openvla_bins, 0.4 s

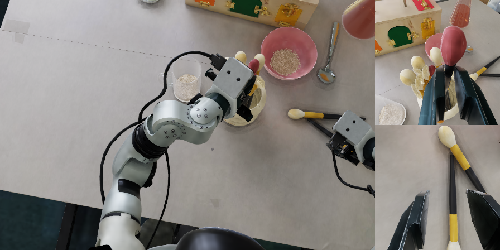R 327 28 857, -33 -19 92, 65 -76 8, 39. L 118 -91 746, 60 -54 59, 76 61 -23, 10. Camera 908, 0 -25 -97

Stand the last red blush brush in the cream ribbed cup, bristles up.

132 125 133 119 141 118 120 128 128 129 128 128 128 0
